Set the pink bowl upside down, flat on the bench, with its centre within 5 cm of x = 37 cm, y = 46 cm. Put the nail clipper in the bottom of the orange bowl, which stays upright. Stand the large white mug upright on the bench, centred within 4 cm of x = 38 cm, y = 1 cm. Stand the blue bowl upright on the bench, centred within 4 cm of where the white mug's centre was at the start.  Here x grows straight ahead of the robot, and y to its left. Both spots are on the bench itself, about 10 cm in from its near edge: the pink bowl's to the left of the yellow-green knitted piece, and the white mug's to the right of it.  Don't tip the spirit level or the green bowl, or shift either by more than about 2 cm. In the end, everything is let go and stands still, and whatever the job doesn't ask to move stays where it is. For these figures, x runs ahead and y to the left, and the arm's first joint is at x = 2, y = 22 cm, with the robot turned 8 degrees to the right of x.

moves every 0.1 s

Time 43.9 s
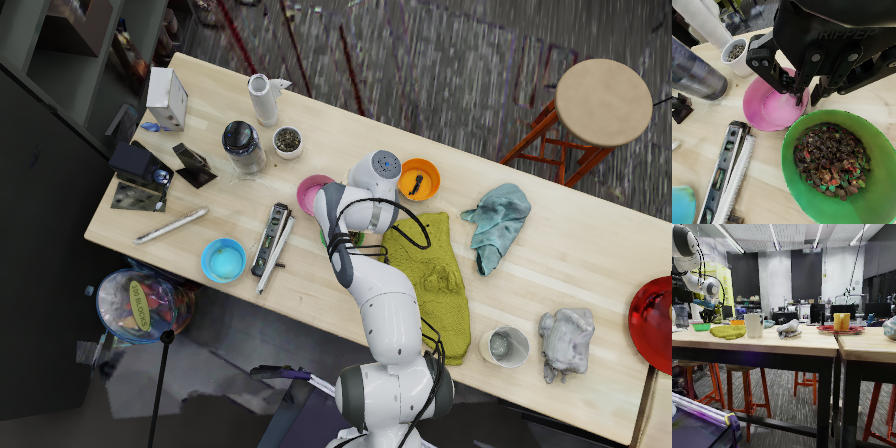C576 R500864357471596503406471516022e526769240

R498505507502501499477
R499505505502500499479
R500505504501500499488
R500498503500500499495
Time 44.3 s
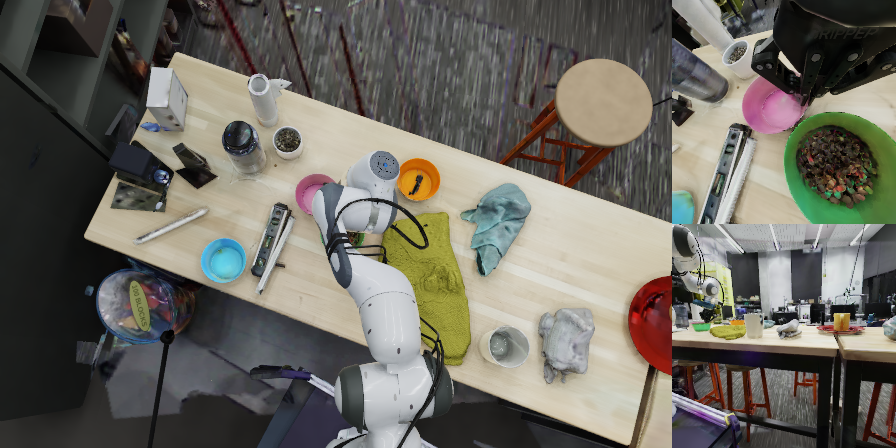C576 R499865358471596505406470516005e526769240

R500491503500500499495
R499473506500500499495
R498456508
R499453507
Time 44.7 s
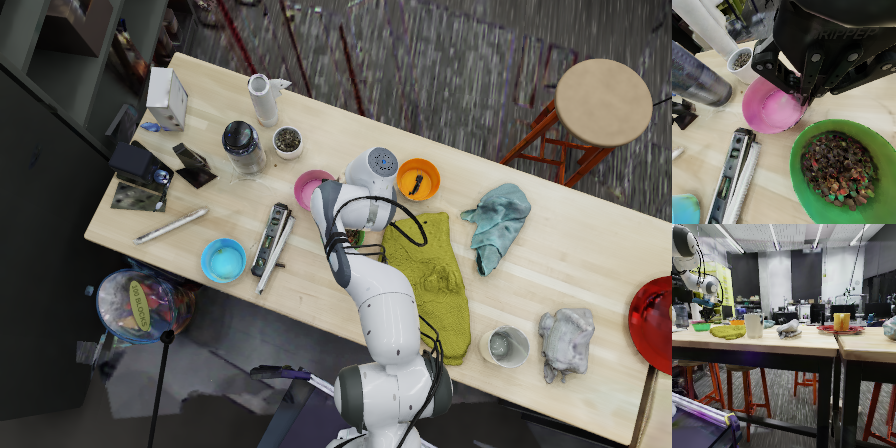C576 R498860361471596506406471516005e526769240

R500455503
R501469499
R502481497
R502489496
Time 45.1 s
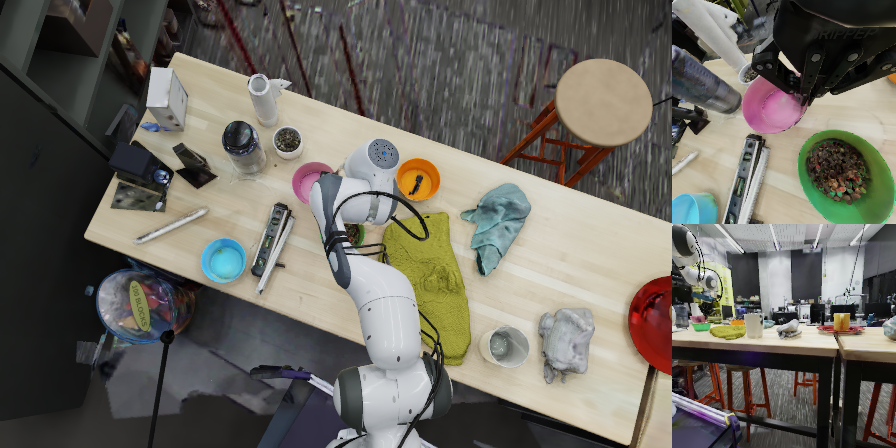C576 R498852362471595507406470516005e525769239

R502493495
R502493495
R502493495
R502493497
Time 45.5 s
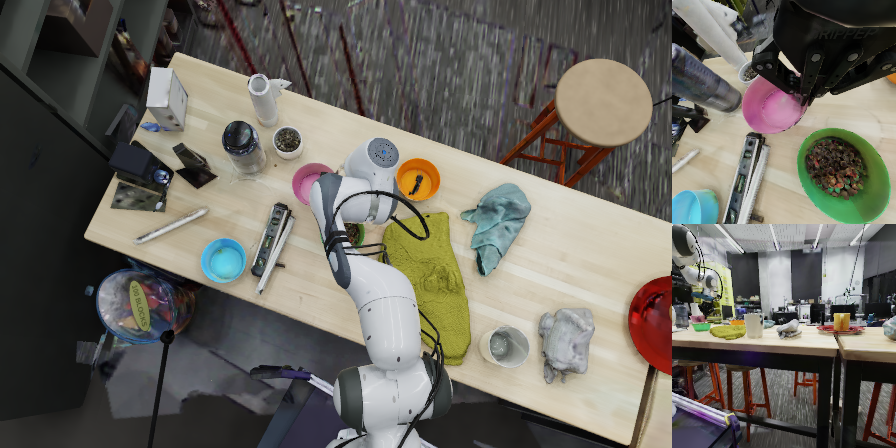C576 R498851361471596505406471516005e525769239

R502494498
R502496499
hold
hold
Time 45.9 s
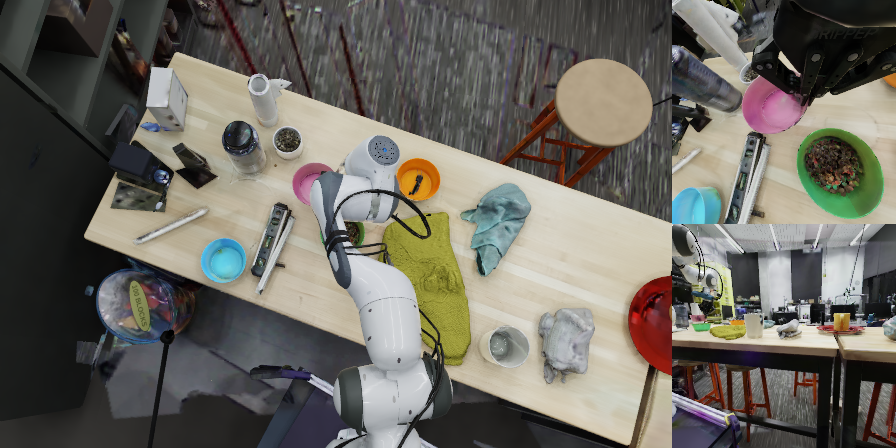C576 R498850361472596505406471516005e525769239

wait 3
R499498497503499498495
R499496494505498497495
R499488485513496491495
R499482476520495486495
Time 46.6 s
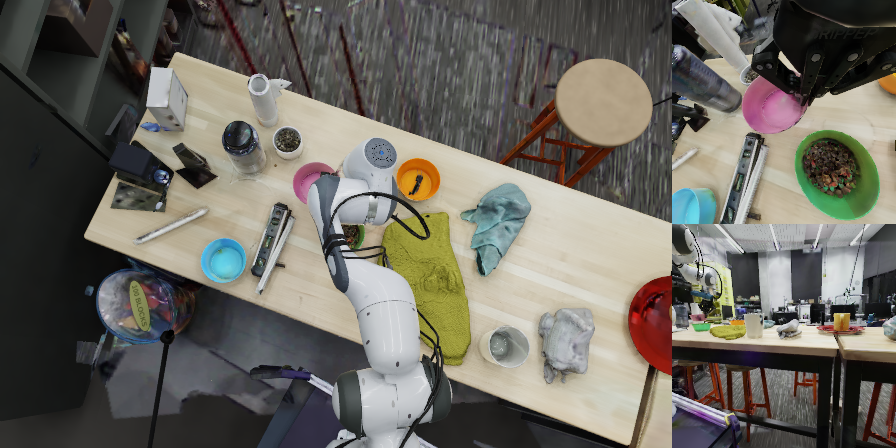C576 R499848361476597509404475513005e524767235

R498475464526493481495
R497471453530491477495
R499472445531491474495
R500475440531491473495
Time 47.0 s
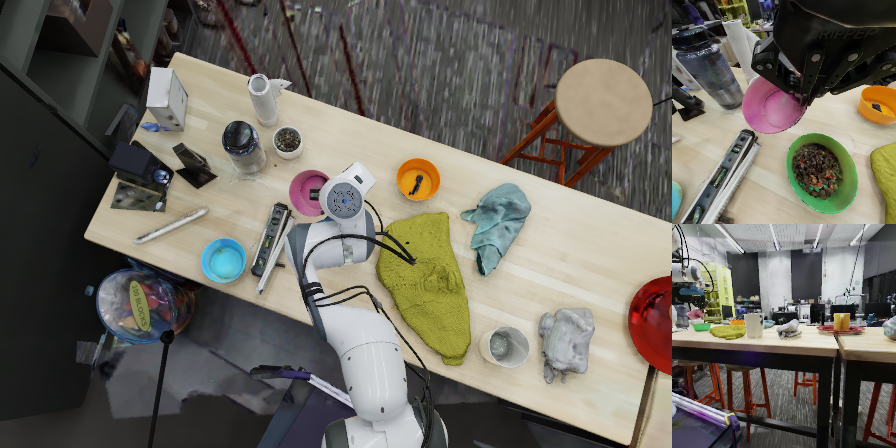C576 R497839354497593535400497500005e520758215

R501482438529490472495
R502486438527490471495
R502491439525490469495
R503494440524490467495
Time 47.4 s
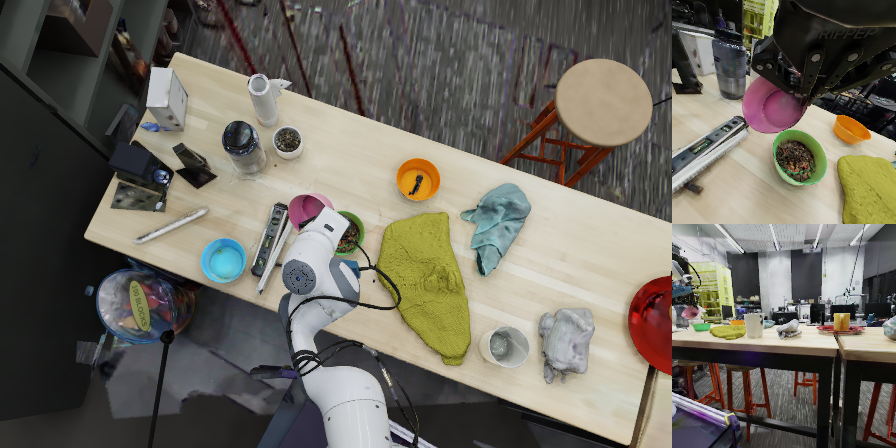C576 R496832340520578560405529494005e514756192

R504497442522491466495
R505499443520492465495
R506501445519494463495
R507501447518495462495
